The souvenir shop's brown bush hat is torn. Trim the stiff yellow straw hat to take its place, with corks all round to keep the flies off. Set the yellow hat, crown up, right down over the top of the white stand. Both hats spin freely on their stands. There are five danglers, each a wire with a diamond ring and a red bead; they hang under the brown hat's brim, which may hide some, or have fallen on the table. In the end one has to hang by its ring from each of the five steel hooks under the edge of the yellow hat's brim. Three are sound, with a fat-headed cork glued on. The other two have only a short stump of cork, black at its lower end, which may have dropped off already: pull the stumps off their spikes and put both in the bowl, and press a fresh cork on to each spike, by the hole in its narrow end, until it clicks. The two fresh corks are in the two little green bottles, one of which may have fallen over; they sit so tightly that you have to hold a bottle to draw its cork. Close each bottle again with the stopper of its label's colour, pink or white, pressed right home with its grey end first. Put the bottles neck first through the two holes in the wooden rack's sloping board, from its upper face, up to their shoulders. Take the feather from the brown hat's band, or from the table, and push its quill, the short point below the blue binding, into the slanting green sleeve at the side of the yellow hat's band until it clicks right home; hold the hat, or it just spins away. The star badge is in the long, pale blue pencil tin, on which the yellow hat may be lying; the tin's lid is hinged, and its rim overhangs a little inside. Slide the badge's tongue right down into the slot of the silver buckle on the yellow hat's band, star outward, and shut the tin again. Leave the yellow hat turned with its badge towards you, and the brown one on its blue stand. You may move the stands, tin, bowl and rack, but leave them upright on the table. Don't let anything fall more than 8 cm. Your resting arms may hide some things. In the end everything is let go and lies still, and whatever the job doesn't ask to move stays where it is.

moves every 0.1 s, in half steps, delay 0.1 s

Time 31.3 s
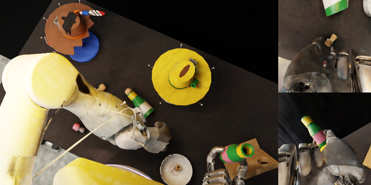C577 R558667242536459584593507463044e595629137 L515735259514594532593499464042e446623280

hold
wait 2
L501480496
L499460492
L485454494489490506500e489452499
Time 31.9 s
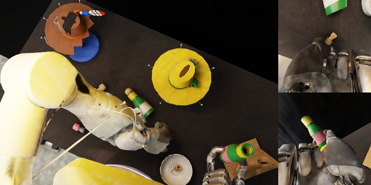C577 R558667242536459584593507463044e595629137 L515732258514594532593498464042e446621280

L472454497479478511500e475450500
L455466505465464514500
L442480509451454519500
L422492514453450510500
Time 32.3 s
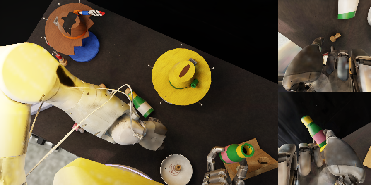C577 R558667242536459584593507463044e595629137 L506724258499599512599502485042e436614280

L407500519458448501500
L386512520460446495500
L374520522462444488500
L370520521465442484505
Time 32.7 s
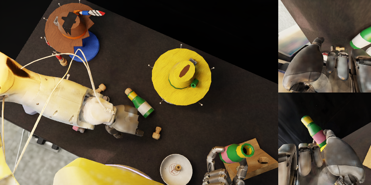C577 R558667242536459584593507463044e595629137 L484726261502598479597503524042e411616278

L370518523469442483505
L369512519476438485500
L370504515484436484500
L384496512490440484500
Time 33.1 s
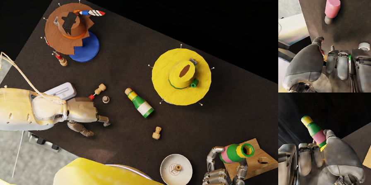C577 R558667242536459584593507463044e595629137 L455729265527590466577501564046e381622259

L394492511496442487500
L424494507499456490500
L445496506500468494500
L475498500499488498500e495492479
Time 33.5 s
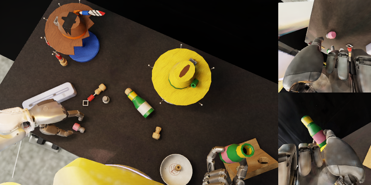C577 R558667242536459584593507463044e595629137 L435728267546586477549497587046e362630225

L493500498e500490506
hold
hold
hold
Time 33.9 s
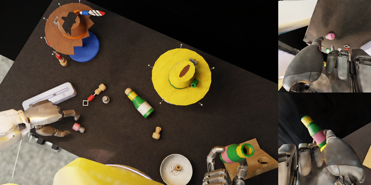C577 R558667242536459584593507463044e595629137 L433728267547585478546497589046e361630224

L503514501
L507526502
L511530501
L510532499
L508528499e509518520
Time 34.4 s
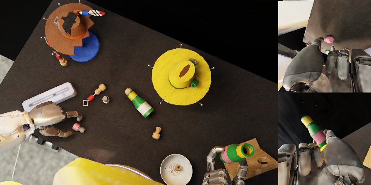C577 R558667242536459584593507463044e595629137 L435733266547585478546498589046e363631230

L508522499e502528493
L504512501503502501460
L502504499500502500460
L500502500500500500479
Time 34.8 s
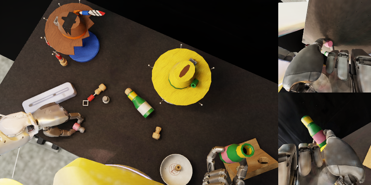C577 R558667242536459584593507463044e595629137 L436737266547586478547497588025e364635231

L500500500500500500479
L499500498500500500479
hold
hold
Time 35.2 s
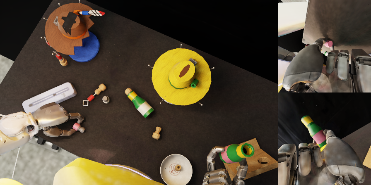C577 R558667242536459584593507463044e595629137 L436737266547586478547497588025e364634231

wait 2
R493502504502502489490 L500482500
R486504509505504477490 L498464501
R477508518511506463490 L511448501494498500490
R468512524516508448490 L526438495487496498490
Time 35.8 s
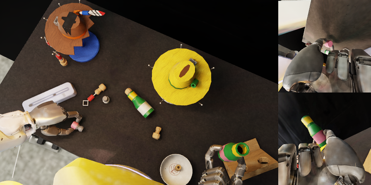C577 R556668243532452581592496461044e596632141 L437732267547585478546498589025e364628236

R461516528519510439490 L553434501472488493490
R458516531519512432490 L588434504460482488490
R456514532519512430490 L601432506456482488490
R457516534519510430490 L604430507453482486490
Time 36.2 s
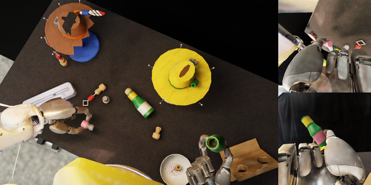C577 R547673249508430571577459451044e597639153 L451718267555575463537517591025e363627232

R458516533521510432490 L604430507453480486490
R458514531521510432490 L603430505453480486490
R458514531519512430490e490534520 L601432504453482486490
R458516531520512430490e484544503 L601434504456482488490
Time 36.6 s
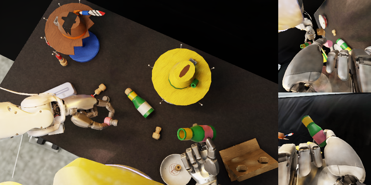C577 R538678258469426559538433436044e596647162 L476700267571548448526551582025e371623249

R458518531521512432490 L588446504465486491490e548486560
R460516531519512432490 L570460502477492493490e538498542
R463514527517510437490 L552476499489496498490
R467512526517508444490 L540486499
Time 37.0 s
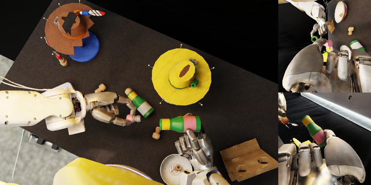C577 R530682265438443554497434425044e593654163 L492691268577534446522564573025e380619261

R477506518514506461490e489522504 L521494499
R485502511509504476490e489524491 L506498498
R493504504502504489490 L500500500
hold
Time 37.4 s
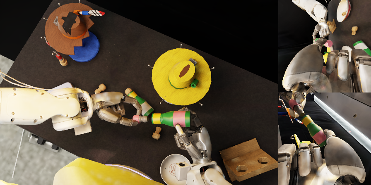C577 R527683267429453552481441421044e592657164 L495690267577535446523564573025e383619264

hold
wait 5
L510498503501502502490
L518496504501504504490
L519494500
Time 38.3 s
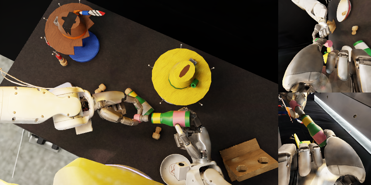C577 R527683267429453552481442421044e592658164 L496690268576535446522564573025e384618264

L516494499
L516496499
L516496499
L516496499
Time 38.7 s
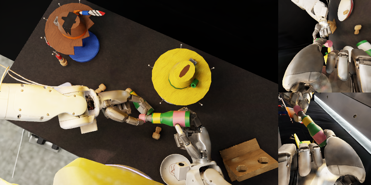C577 R527683268429453552481442421044e592658164 L500689268576536445523564573025e388617267

L516494499
L516494499
L518494498
L515496499
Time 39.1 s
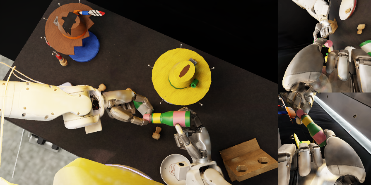C577 R527683268429453552480442421044e592658164 L503688268576536445523564573025e391617269

L510498499
L508498499
L510496499
L508496497
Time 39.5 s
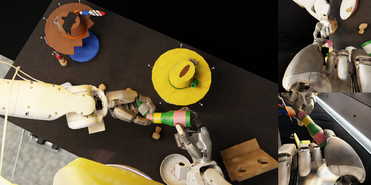C577 R528683268429453553480442421044e592658164 L505688268575537445522564573025e392617270

R495500497 L504496499
R493500498 L504496499
R493500498 L503496497
R493500498 L503496497
R493500498 L504494499
R493500498 L504494499
R495500497 L503496497
R495500497 L503496497
R493500498 L504494499
R493500498 L504494499
R495500497 L503496497
R495500497 L503496497
R493500498 L504494499501502497529
R493500498 L504494499501502497529
R495500497 L503496497499502498522
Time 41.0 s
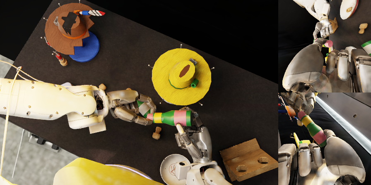C577 R527683268429453552480442421044e592658164 L506687268576536445523564574046e393617271

hold
hold
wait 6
R510506499496494493490 L480496511
R520510495490488484490 L462494519
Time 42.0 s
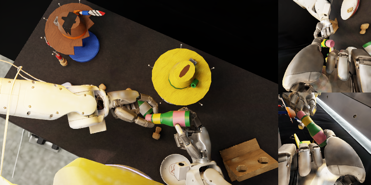C577 R527684267428454552481441421044e592657164 L505687268575536444523564573049e392617270

R540518493484482472490 L458494520
R554526490479474463490e521448468 L460494520
R566530490474470454490e517446469 L479496511
R574532488470466449490 L493500504
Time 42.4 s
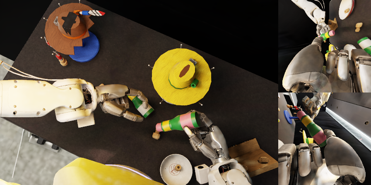C577 R536689265412480543479435427044e596648159 L498686272575536444523564573049e385617265

R578532488472466448490
R576534487472466448490
R574532488470466449490
R573530490470466449490
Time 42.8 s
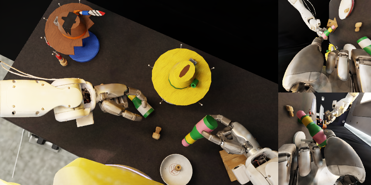C577 R553696261404525516471429436044e598639160 L497686272575536445523564573049e384617264

R571532491470464449490
R571532491470464449490
R568532490470464449490
R568532490471464451490
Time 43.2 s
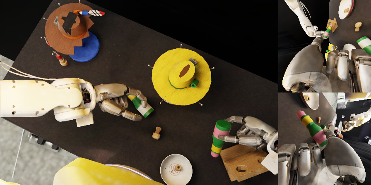C577 R570703259422560481459428444044e599636170 L497686272575536445523564573049e384617264

R557528489478470459490
R545524485483478468490e495472540
R528520478490490484490e501472515
R515514476
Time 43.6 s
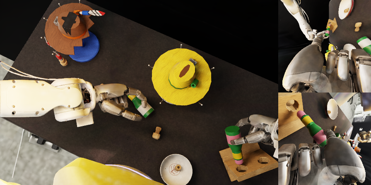C577 R582709255446573457450432446044e598633180 L497686272575536445523564573049e384617264

R508510485
hold
hold
hold
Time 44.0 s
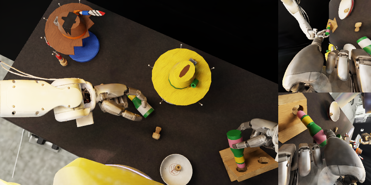C577 R583711252447573457450432446044e598632178 L497686272575536445523564573049e384617264

R504504492503500503490
R509508482506502504490
R511512477
R509512478
R507512478e502488489
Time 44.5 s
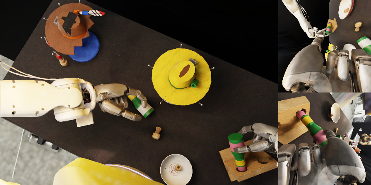C577 R585713248445573459451433445044e599632174 L497686272575536445523564573049e384617264

R507512478e503486490
R509512478
R511514475
R510516473
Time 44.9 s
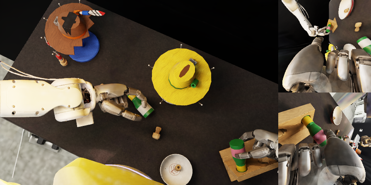C577 R587715244445573459451433445044e599631171 L497686272575536445523564573049e384617264

R509516471
R507512478
R506508485
R504506488
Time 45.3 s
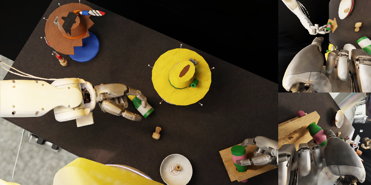C577 R588718239445573459451433445044e600631168 L497686272575536445523564573049e384617264

R503506490e502488499
R503504495e501488502
hold
hold
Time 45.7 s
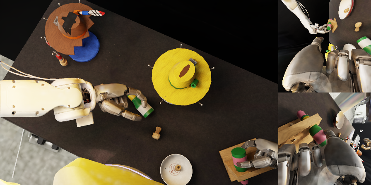C577 R589719238445573459451433445044e600630167 L497686272575536445523564573049e384617264

hold
R501502497499500498514
R501502497499500498509
R501502497500500500523
R499500498500500500519
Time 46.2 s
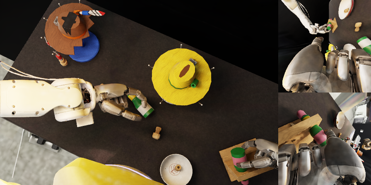C577 R589719237446573459450433445051e600630167 L497686272575536445523564573049e384617264

R500500500500500500508
hold
hold
hold
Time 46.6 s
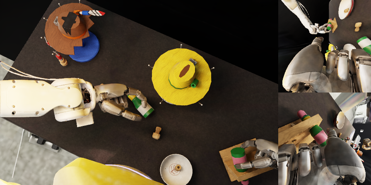C577 R589719237446573459450433445064e600629168 L497686272575536445523564573049e385616265

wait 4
R503488509 L499514503508504506500
R507476521 L497530505517510511500
R516462535 L495554510527518518500
R524454540 L492572513536524526500
R544468517 L491582518543530528508
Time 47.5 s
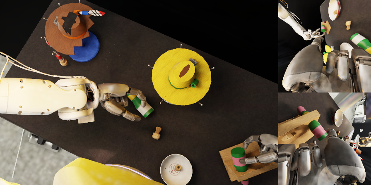C577 R592713242446573459450433445064e600628170 L496695274564553445525554580049e390615268

R563486491 L493584522549534528508
R552496485e499482504 L496578525551538525508
R535498486e500482506 L498570526552540522505
R518496496 L505560528551542519506
